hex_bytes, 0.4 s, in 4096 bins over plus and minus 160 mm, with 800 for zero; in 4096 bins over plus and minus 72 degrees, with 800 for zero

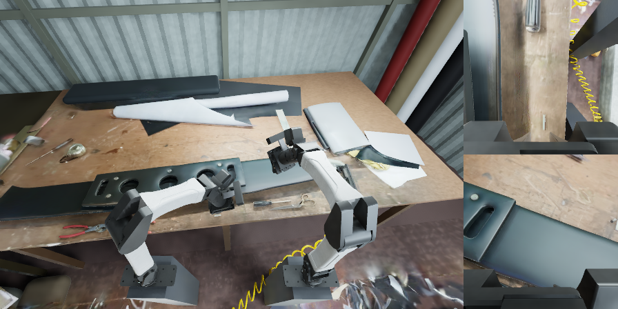R 201 704 489, -28 83 48, 87 0 50, 38. L -68 811 353, 29 95 11, 15 7 -99, 27. Camera 872, 0 77 63, 100 0 0

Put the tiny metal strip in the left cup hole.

80080080080080080073E79A8359A77A07807FEA1D
